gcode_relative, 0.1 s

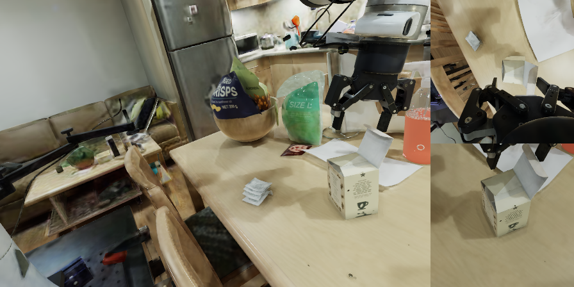R 659 -87 180, -25 13 -96, 86 -43 -28, 88. Camera 229 -387 416, 35 85 -39, 86 -46 -23

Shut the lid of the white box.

G91 G1 X-3.3 Y1.4 Z0.9 A0.0 B0.0 C0.0 S87.9
